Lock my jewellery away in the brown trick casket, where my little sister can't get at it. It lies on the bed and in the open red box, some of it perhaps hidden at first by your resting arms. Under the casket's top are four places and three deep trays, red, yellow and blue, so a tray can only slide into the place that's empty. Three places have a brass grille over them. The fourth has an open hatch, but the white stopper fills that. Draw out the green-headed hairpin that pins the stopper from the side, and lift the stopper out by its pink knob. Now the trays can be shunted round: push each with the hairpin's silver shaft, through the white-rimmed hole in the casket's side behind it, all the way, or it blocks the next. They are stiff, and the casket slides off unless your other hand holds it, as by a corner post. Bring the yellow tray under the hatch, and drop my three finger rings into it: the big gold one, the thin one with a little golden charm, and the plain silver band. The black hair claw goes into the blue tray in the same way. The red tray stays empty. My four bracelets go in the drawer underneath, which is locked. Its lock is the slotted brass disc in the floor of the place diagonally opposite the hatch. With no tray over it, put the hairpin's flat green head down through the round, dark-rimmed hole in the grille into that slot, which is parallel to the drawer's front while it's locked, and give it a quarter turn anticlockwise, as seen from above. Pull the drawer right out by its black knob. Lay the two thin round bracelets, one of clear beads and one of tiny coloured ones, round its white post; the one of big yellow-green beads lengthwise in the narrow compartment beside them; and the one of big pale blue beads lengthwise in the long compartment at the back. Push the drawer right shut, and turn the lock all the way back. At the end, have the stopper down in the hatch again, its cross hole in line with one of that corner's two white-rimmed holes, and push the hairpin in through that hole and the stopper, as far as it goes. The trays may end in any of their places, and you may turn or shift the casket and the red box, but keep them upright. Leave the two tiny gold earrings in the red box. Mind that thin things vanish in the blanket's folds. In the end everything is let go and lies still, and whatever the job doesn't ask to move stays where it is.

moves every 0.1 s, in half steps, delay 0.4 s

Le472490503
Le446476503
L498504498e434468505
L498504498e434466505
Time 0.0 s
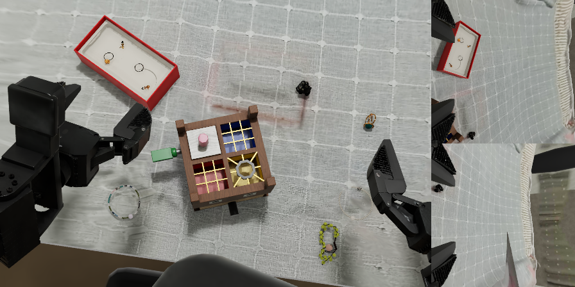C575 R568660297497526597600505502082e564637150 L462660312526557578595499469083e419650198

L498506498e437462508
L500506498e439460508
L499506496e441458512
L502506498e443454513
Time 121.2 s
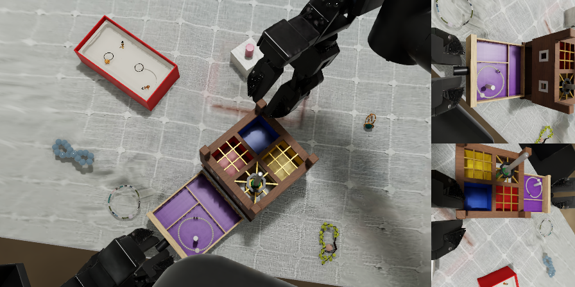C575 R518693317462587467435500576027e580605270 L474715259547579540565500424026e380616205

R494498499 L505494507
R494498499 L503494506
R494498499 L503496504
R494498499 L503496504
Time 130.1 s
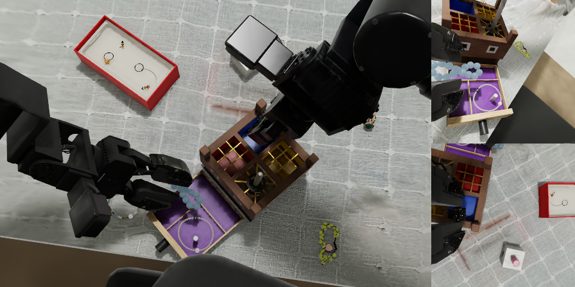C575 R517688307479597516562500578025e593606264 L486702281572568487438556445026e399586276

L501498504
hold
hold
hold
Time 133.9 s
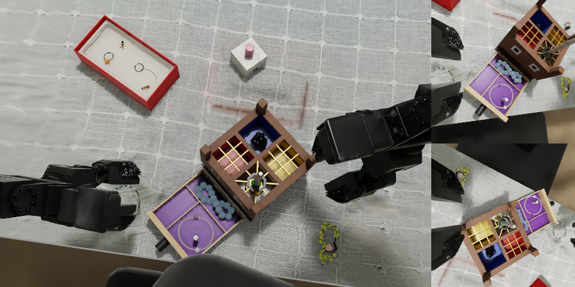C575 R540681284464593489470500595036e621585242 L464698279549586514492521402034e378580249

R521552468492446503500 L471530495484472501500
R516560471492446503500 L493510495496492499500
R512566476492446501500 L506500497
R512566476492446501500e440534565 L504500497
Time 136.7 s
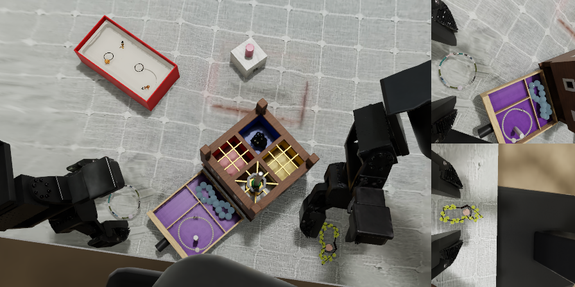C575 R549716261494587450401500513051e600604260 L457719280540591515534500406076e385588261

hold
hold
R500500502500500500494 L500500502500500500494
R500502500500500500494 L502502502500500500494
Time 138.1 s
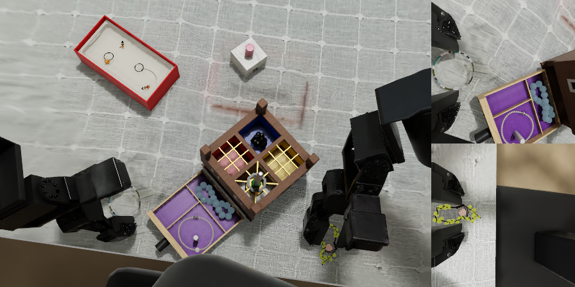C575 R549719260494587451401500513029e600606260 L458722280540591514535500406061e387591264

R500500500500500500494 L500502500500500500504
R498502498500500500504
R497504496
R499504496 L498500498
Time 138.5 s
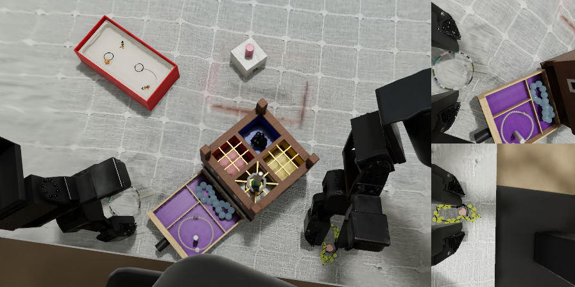C575 R549719260493587451401500513027e600606260 L458722280540591514535500406061e387591264

R500500500 L500500500
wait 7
R501482504 L493470495
R502464510 L488440490
R501452516 L506432465
R501450516 L525440441
R500468510 L560454435
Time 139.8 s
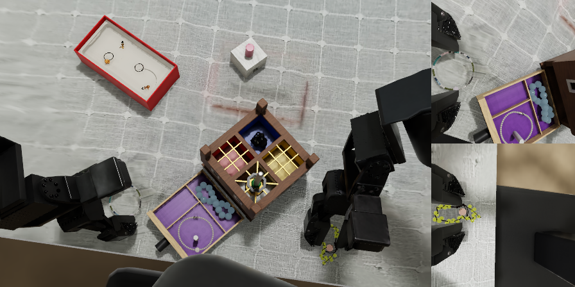C575 R549718259493587450401500513028e600605260 L458721280540591514535500406061e387590263

R499488508 L585464450
R498496502 L604472467
L610478476
L614482489
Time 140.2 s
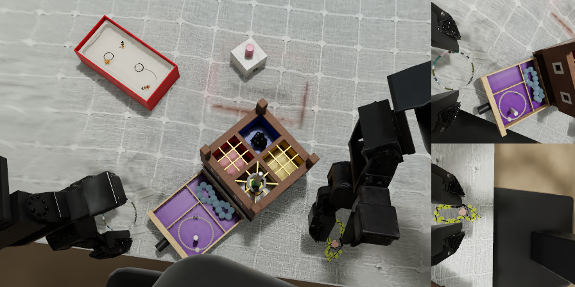C575 R549710261494587450401500513028e602601259 L460710271539591515535500406061e382586256

L612484492500500498500
L572518496
L538546498
L506540497
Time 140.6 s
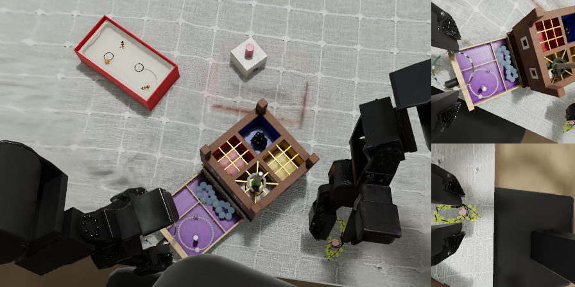C575 R549710262494587450401500513028e603601259 L479705266539591515535500406061e393588270

L504512497
hold
L502500502
L502500502
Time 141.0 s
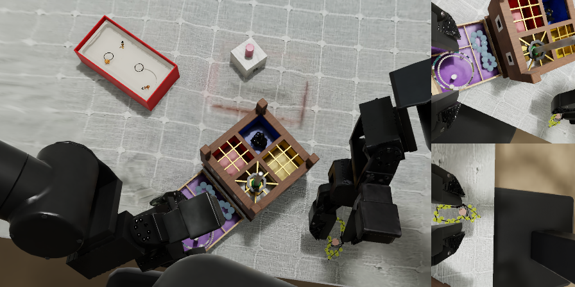C575 R549709262494587451401500513028e603601260 L491709265539591515536500407061e405594280

L502500502
L503498504
L503498504
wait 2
L505512505500502498500
L506524509
L503528506
L502526500
L502516498
L500506498
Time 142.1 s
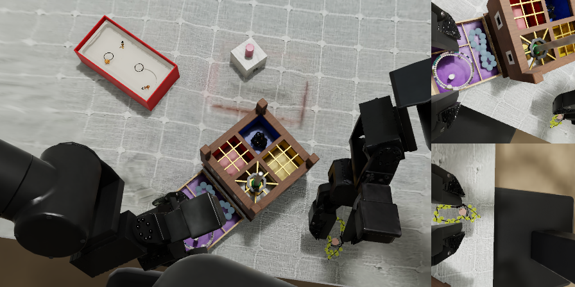C575 R549709262494587451401500513028e603601260 L492711266540590515535500406061e406596280

hold
hold
R464480476500512500500 L502500498500502500514
R427458453500524500500 L502500498500502500513
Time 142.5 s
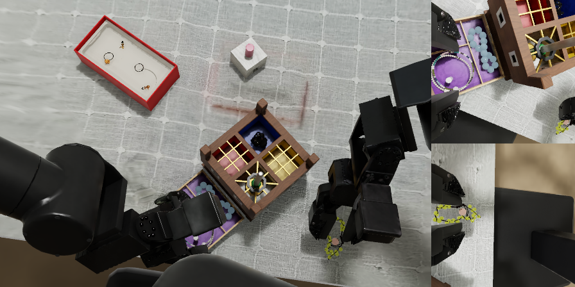C575 R549709262494587451401500513028e603600259 L492715267540591515535500406061e408598280

R406446436498526502500 L500500498500500500511
R405446439500526502500 L498500500500500500505
R397456454500526502500 L491466497
R387464468500528502500 L485430492
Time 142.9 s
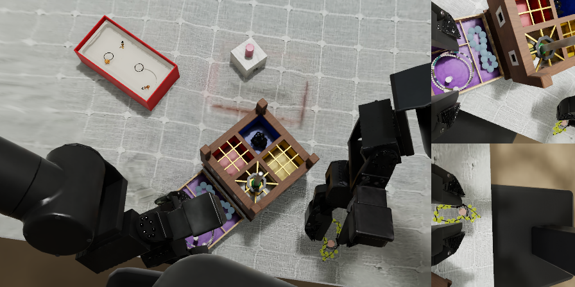C575 R545707259491587451402501520028e604599258 L492715267540590515534500406065e408598280

R383480493500528502500 L465410482503486491500
R382492509498526502500 L445408475508474485500
R388504537500528502500e430522542 L420454454507466483500
R396510556500528500500e427522538 L410494448509464480500
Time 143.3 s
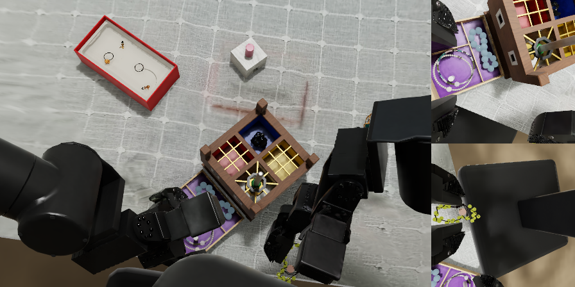C575 R525698250481587455408501540027e606597257 L491711266540591514534500406073e404596278

R411518575502528500500 L414554443507464483500
R415522585502528502500 L431588449506468485500
R421524588500528500500 L453568461501484496500
R421524588500528500500 L481528471
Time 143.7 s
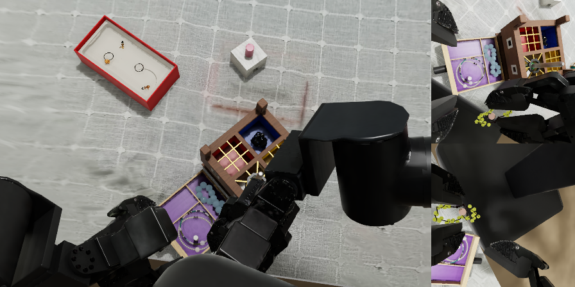C575 R502696254471587459418500558027e595601264 L479697262546584528550501413073e385591260

R451544561500518500500 L503500495
R479564530500510500500
R497548507
R500520498
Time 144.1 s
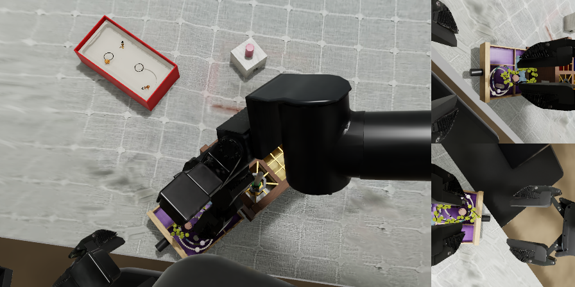C575 R485700270464587466431500572027e582607268 L467709254547579539564500423073e378598246

R498504498
hold
hold
hold
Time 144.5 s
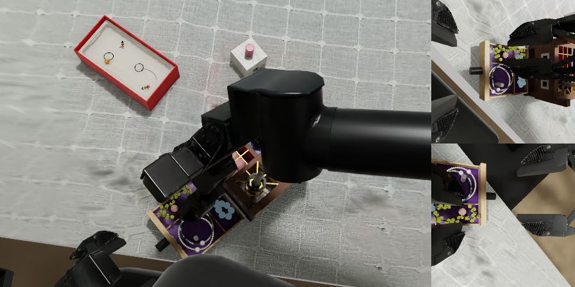C575 R480708277462587468436500577027e575612268 L468709254547579539564500423073e378598246

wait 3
R500512498
R499526496500498500500
R501530496
R502526498
R500514500
R500506498e501512494
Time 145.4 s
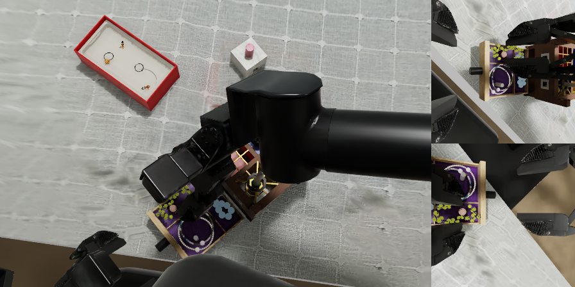C575 R480710276462587468436500577027e574613268 L468709254547579539564500423073e378598247

Re503508495
hold
hold
hold
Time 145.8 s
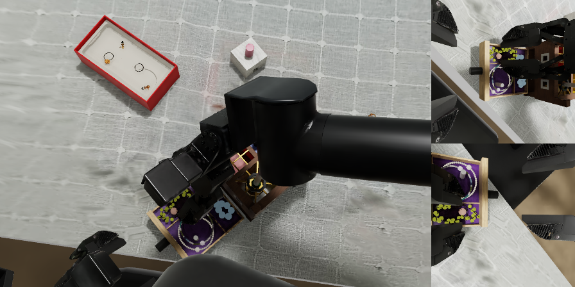C575 R479714276462587468435500576027e573615267 L468709254547579539564500423073e378598247

R502502500500500500514 L500500500500500500494
R502500500500500500513 L500500500500500500494
R502500500500500500511 L500500500500500500494
L500500500500500500488
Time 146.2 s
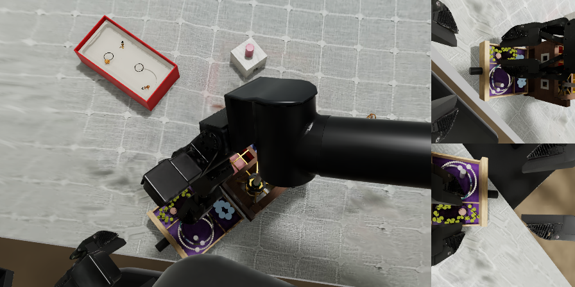C575 R479714276462587468435500576027e573616267 L468709254547579539564500423073e378598247

R507466505 L500500500500500500488
R514430510e533474505 L500500500500500500488
R523398518498498502500e548456506 L500500500500500500488
R530386519497496507500 L500500500500500500488
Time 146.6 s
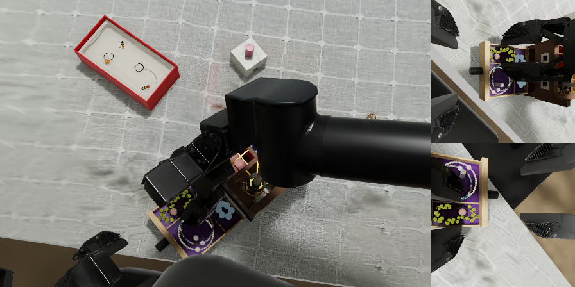C575 R479714276462587468435500576039e574616267 L468709254547579539564500423067e378598247

R538384522499494506500 L500500500500500500488
R540382522499494506500 L500500500500500500488
R550390522497492507500 L500500500500500500488
R563400528497492507500 L500500500500500500488
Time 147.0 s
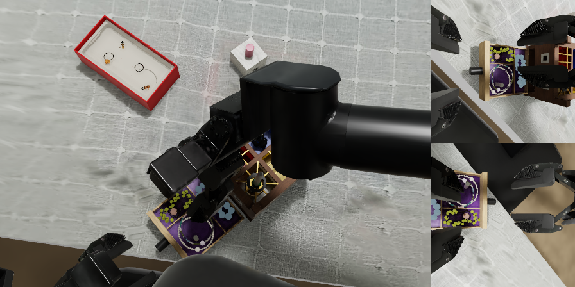C575 R484700277462586466435501576039e580610267 L468709254547579539564500423053e378598247

R587444536495492507500 L500500500500500500488
R602480540495490509500 L500500500500500500488
R614516542491490510500 L500500500500500500488
R612530540489488510500 L500500500500500500488
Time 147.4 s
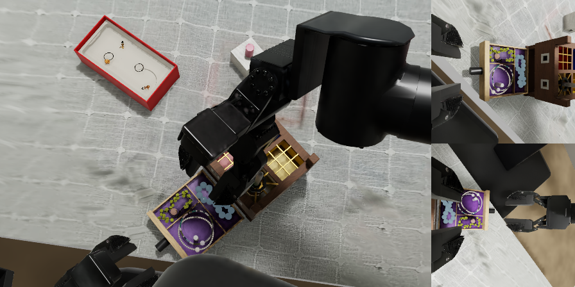C575 R494679280460583461431501572039e592600266 L468709254547579539564500423038e378598247

R567524527493496505500e501512496 L500500500500500500488
R521510515e498496502 L500500500500500500488
L500500500500500500490
L500500500500500500492
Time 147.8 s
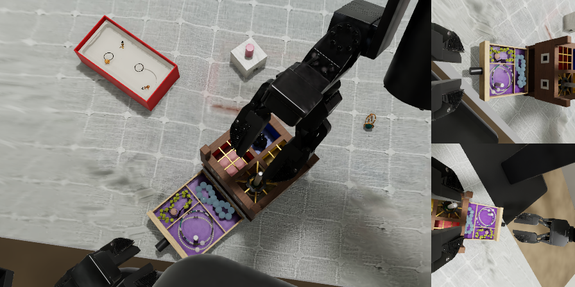C575 R514675287459578453424500565040e600599262 L468709254547579539564500423024e378598247

L500500500500500500493
R500496502 L500500500500500500495
hold
hold
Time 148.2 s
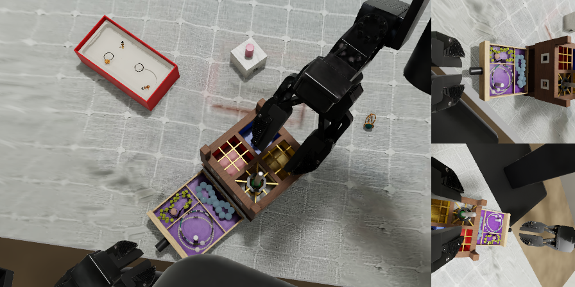C575 R520678289458576451424500565040e600600261 L468709254547579539564500423010e378598247

hold
hold
L507512503
L511522508
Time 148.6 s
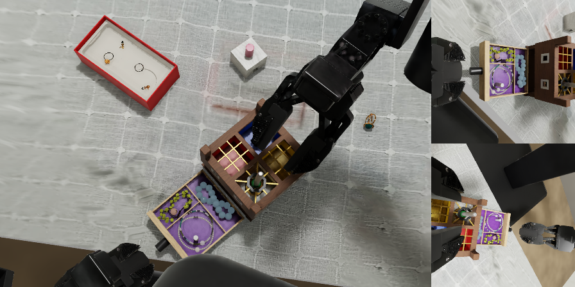C575 R520677290458576451424500565040e600600261 L468709254547579539564500423000e379598247

L516526510
L518524511
L528514520
L535506529
L549500541
L556498547
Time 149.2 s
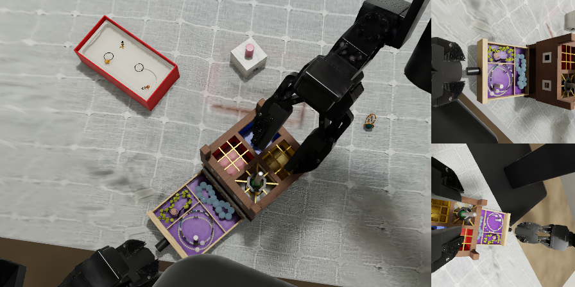C575 R520677290458576451424500565040e600600261 L470712256547579540564500423000e382602252

L563496552
L563496552
R490516489 L564496554
R482532479 L564496554
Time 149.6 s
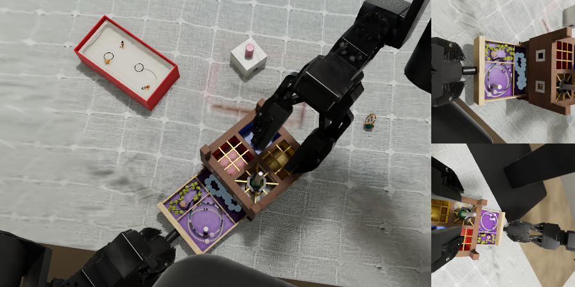C575 R520677290458576451424500565040e600600261 L478714262547579539564500424000e388605260

R481540471 L552496546
R481538473 L541494538
R484532478 L529498528
R486528478 L526498524
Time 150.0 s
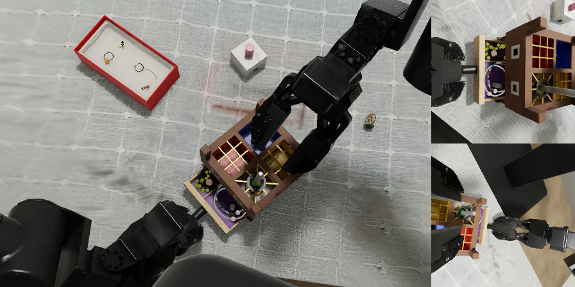C575 R519679289457577452425499566040e600601261 L490714271547579539564500423000e397608268

R492518487 L514498514
R497508492 L505498507
L503496506
L503496506
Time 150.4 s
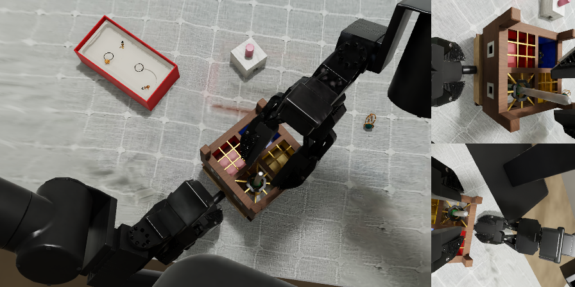C575 R515685285457577452424499565040e599603261 L497714278547579539564500423000e403609273

L503496506
L503496506
L503496504
L503498504
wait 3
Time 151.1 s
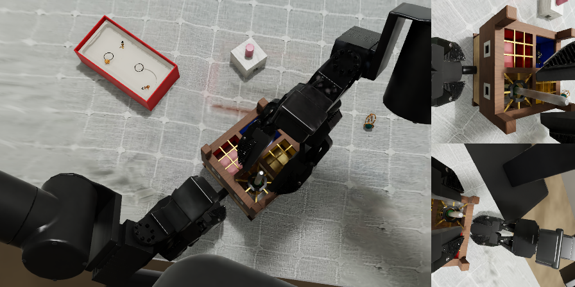C575 R515687283458576451424500565040e599604261 L498714279547579539564500423000e404609274

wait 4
R500500500502500498460
R500500500502500498460
R500498500500498500470
R500498502500500500489
R500500502500500500493
R500498500500500500493
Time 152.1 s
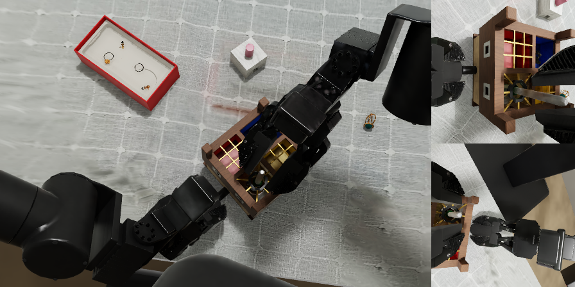C575 R515687283458577452424500565021e599604261 L498714279547579539564500423000e404609274

R500498500500500500493
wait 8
R500500500500508500492
R500502502500518500492
R498500500500526500492
R498500500500530500492
R498500502502542500492
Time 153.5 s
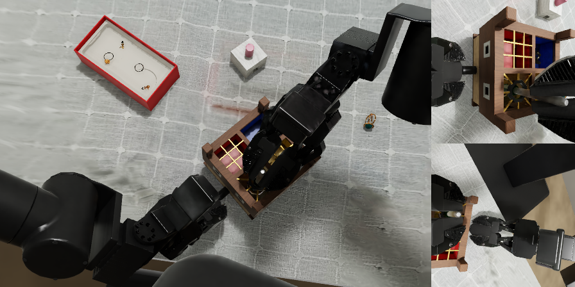C575 R515687283458577452425500566009e599604261 L498714279547579539564500423000e404609274

R498500502502550500492
R498500500500552500492
R498500502500554500492
R498500502502554500493
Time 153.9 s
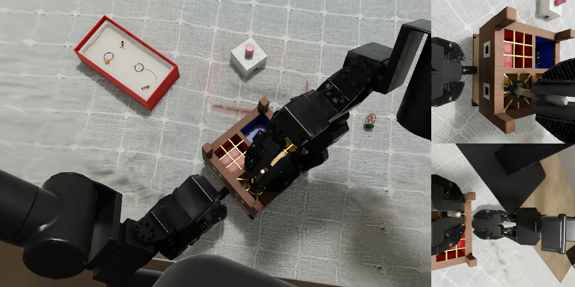C575 R514687284449577462440500580009e606603256 L498714279547579539564500423000e404609274

R498500502502552500493
R498500502500552500493
R498500502500554500493
R500498502502552500493
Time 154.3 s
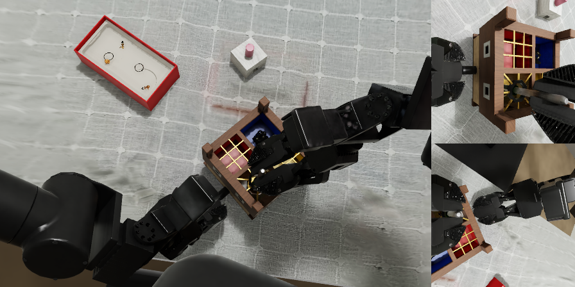C575 R514687285438577484476500597009e615601247 L498714279547579539564500423000e404609274

R500498502502552500493e509508480
R500500502502552500493e504512485
R501500504502552500493
R501500504500554500493
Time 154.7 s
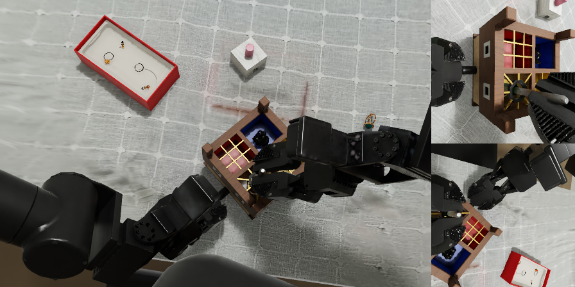C575 R514687286437577510516501599009e619603240 L498714279547579539564500423000e404609274

R503500504500554500493
R503500504500552500493
R501500504500552502493
R500500502502530502493
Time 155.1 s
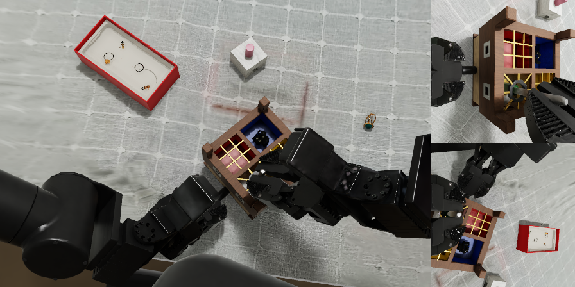C575 R514687286446577534553500585009e620606237 L498714279547579540564500423000e404609274

R498500500500510500493
R498498500500498500493
R498498502500494500492
hold
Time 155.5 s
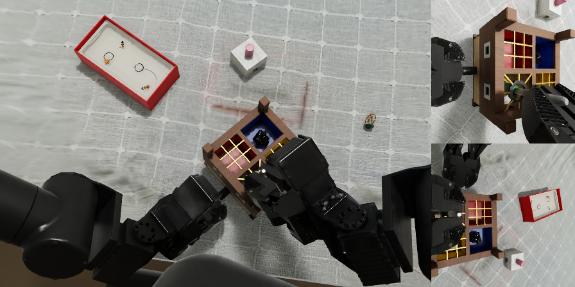C575 R515687287461577550579500561009e618613235 L498714279547579540564500423000e404609274

hold
hold
hold
R500488502 L489470492500500498540
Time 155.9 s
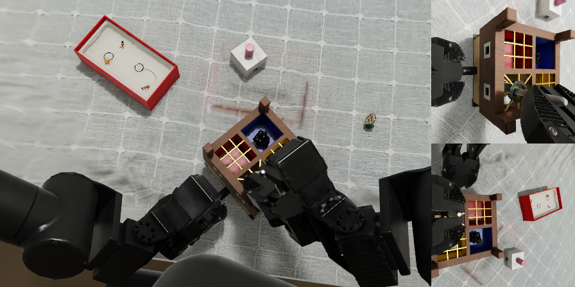C575 R515687287461577550579500561009e618614235 L498714279547579540564500423000e404609274

R500476502 L477438482500500498540
R498464502 L473424510510506486535
R500460502 L477422544522512474517
R501442504 L469430572529514469506
R501426504 L474434575531516465500
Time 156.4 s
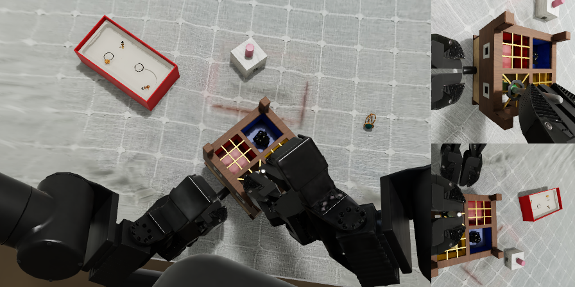C575 R515686287461577550579500561009e618613235 L497710278548579539564499423016e401606272

R489422522503502506492 L469438582530514463500
R480428540500508510492 L471440580528516461500
R462450577495518517492 L472442578526516461500
R447470610492524524492 L475442579526516461500
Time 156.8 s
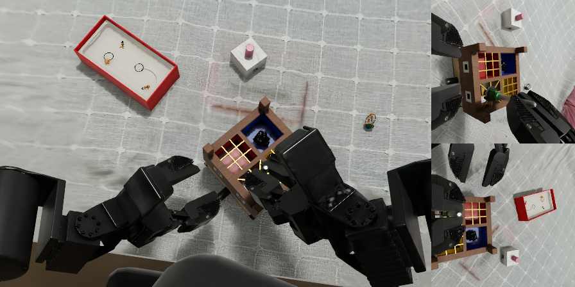C575 R515677287461578549579501561009e619610237 L494693287567560544555499417041e388598263

R445482621488528528492 L485470545515510479500
R447484618488528528492e452508551 L490500516503502495500
R471490572495518517492e473500531 L499504496
R496500525501506504492 L498504500
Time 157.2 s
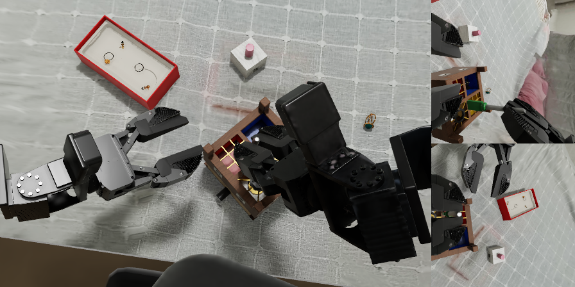C575 R509665296457576550583511555009e616607243 L490679303586528543545502411041e385599258

R502506500
hold
hold
hold
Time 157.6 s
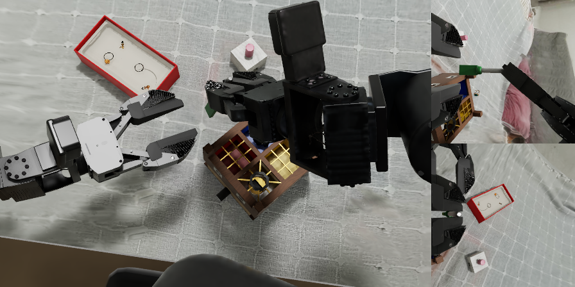C575 R500662314453571552587526541009e608609251 L488677307588521542542503409041e387602259

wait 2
L522502511506498501500
L542504521512498502500
L548504518508500501500
L537508518
L520506511
L507502503
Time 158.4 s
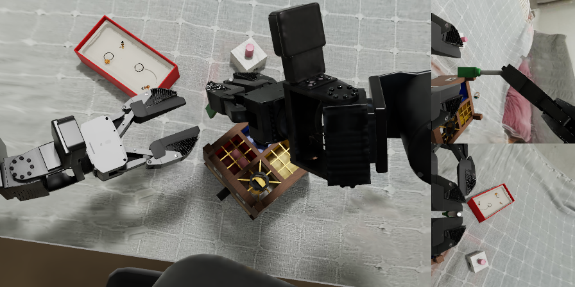C575 R500662314454571552587526542009e609609251 L491678308588520544544505410041e388603261

hold
hold
hold
L498502500500500500460
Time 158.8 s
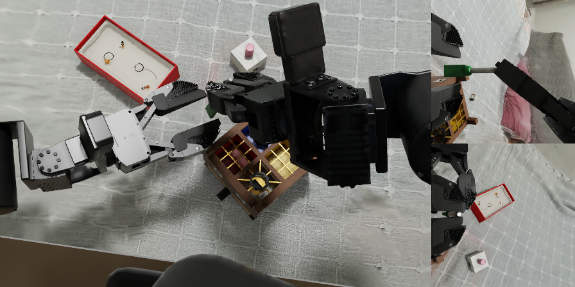C575 R500662314454571552587526541009e609609251 L497678311588519544543508410041e393605265

L500502500500500500460
L500500500500500500467
L500500500500500500481
L500500500500500500481
L500500500500500500481
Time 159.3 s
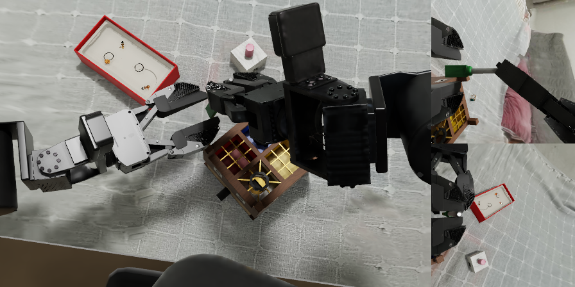C575 R500662314454571552587526541009e609609251 L497678311588519544544507410027e393605265

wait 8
L500500502502500500514
L500500502502500500511
L500500500500500500509
hold
hold
hold
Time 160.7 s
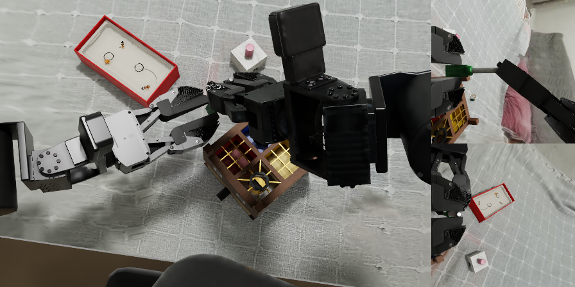C575 R500662314454571552587526541009e609609251 L497679311588519544544508410023e393605265

hold
L503502504
L507504505
L509506505
L509506505
L505504503
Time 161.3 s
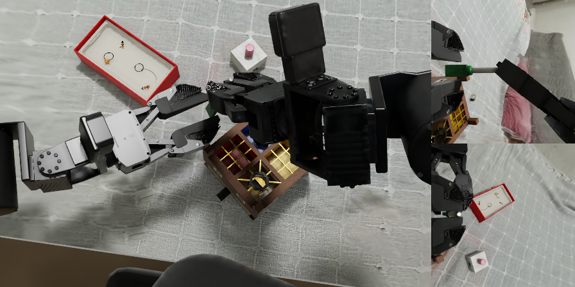C575 R500662314454571552587526541009e609609251 L497679311588519544544508410029e393605265

hold
hold
hold
L500502500500500500471
